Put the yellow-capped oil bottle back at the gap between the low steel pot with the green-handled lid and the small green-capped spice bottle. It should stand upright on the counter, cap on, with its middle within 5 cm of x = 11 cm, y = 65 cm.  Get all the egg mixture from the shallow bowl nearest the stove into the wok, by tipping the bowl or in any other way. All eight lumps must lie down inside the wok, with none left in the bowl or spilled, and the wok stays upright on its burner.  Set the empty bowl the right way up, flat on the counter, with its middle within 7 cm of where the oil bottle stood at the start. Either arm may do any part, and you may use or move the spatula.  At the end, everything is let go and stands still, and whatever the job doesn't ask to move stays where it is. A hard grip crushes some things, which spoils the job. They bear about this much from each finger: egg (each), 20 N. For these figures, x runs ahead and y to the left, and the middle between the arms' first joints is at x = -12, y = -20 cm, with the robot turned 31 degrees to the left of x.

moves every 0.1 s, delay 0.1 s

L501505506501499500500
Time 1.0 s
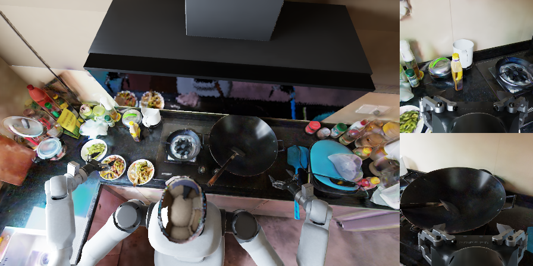C562 R609781338473558577595501532102e597746197 L379779357535557575591500458102e376749215

L503509512502498500500
L508519525503496499500e492495506
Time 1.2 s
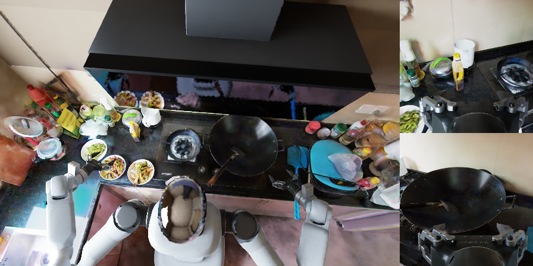C562 R609781338473558577595501532102e597746197 L379780359534556576591500459102e376750215

L510526535505494498500e487494511
L513535539505494498500
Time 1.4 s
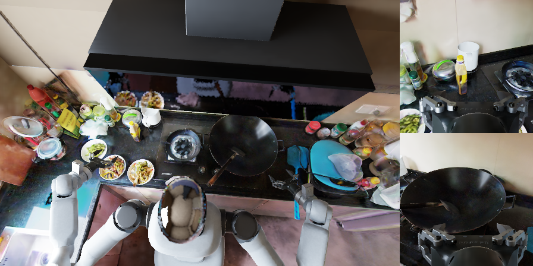C562 R609781338473558577595501532102e597746197 L380784365531553579593501463102e374750217

L514536542506493498500
L514536545506493498500
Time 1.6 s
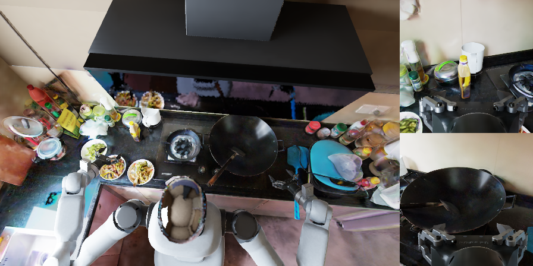C562 R609781338473558577595501532102e597746197 L381789371528551582594502467102e372750220

L513536545506492498500e481513533
L511536544506492498500e481513537
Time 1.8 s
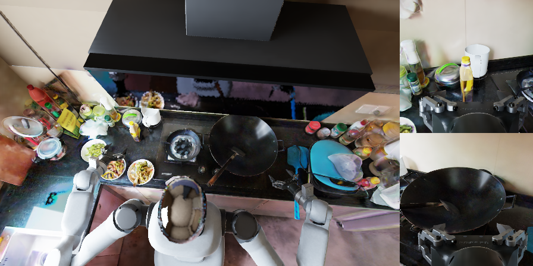C562 R609781338473558577595501532102e597746197 L385797383523545586596502474102e368756227

L512538543505493497500
L510536542505493498500
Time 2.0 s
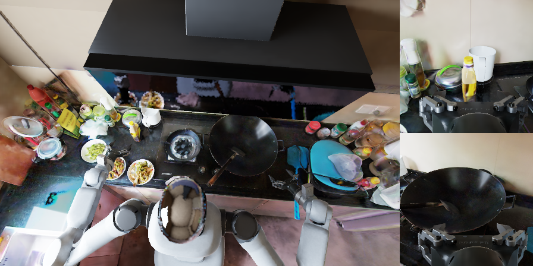C562 R609781338473558577595501532102e597746197 L387803390519542589598502478102e365757232

L508534539505493498500
L506526528503495499500
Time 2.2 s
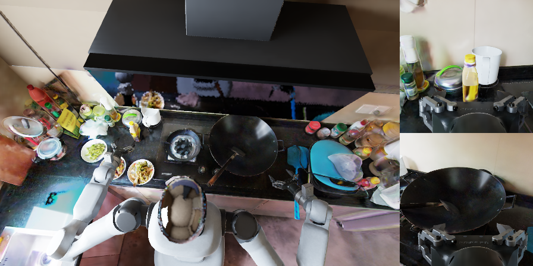C562 R609781338473558577595501532102e597746197 L389811401514537592599501484102e363763243

L503518518502496500500
L500507510
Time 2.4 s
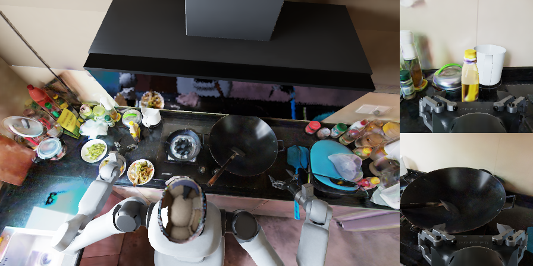C562 R609781338473558577595501532102e597746197 L391816406512535593599500488102e362766248

L500504503
L498500501
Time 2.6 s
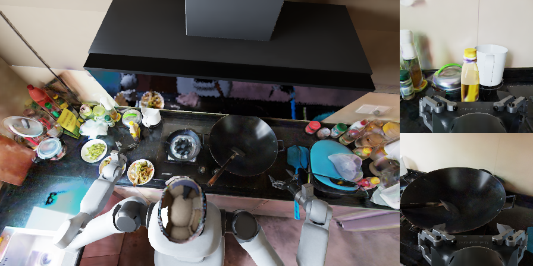C562 R609781338473558577595501532102e597746197 L391817407511534593599500488102e362768250

hold
hold
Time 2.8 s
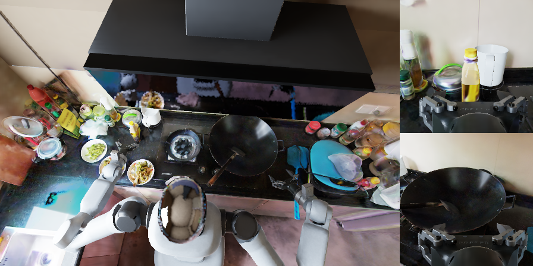C562 R609781338473558577595501532102e597746197 L391817407511534593599500489102e362768250

L500503507
L501505514
L502509525500500500488
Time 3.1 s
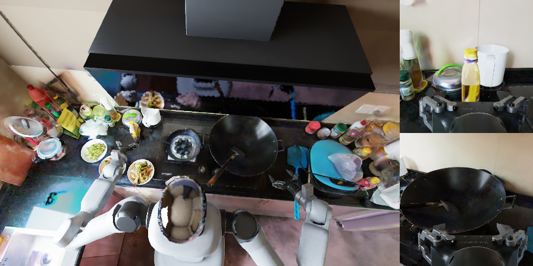C562 R609781338473558577595501532102e597746197 L391818409510534594599500489102e362769252

L502513534500500500488
L501513533500500500483
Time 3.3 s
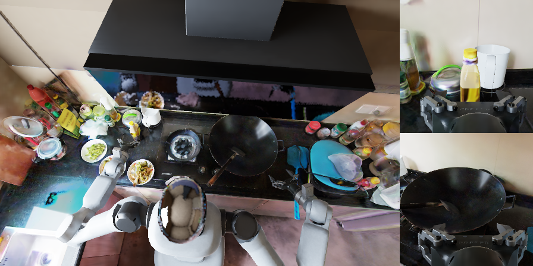C562 R609781338473558577595501532102e597746197 L392819415511533594599500488096e362771257

L500513527499500500489
L500509518499500500490
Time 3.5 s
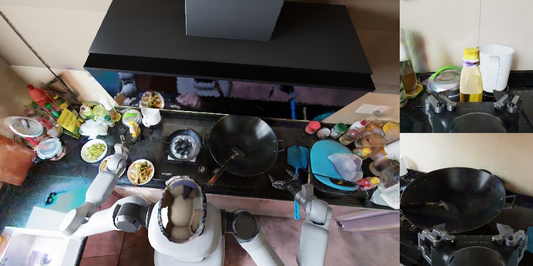C562 R609781338473558577595501532102e597746197 L393821420511533594599500488089e362774263

L500506511499500500494
L500505504500500500460
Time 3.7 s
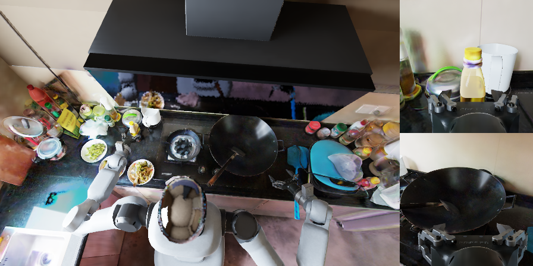C562 R609781338473558577595501532102e597746197 L393823424511534594599500488080e363776267

L500502501500500500460
L501502500500500500460
